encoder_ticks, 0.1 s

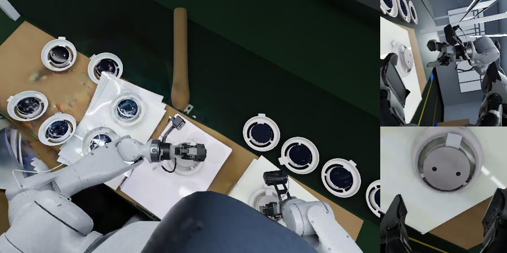R joints -25 -35 6 -114 -24 22 71, 333 -181 119, 11 9 -99, 64 -77 0, 102. L joints 91 -53 -63 -89 -26 -37 -35, 349 110 195, 50 -86 9, -17 0 98, 96. Camera 163 51 1064, 26 16 -95, 53 -85 0
1760,1651,2114,749,1774,2300,2853,102,3084,1443,1331,1034,1748,1629,1650,96

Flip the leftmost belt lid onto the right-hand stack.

done
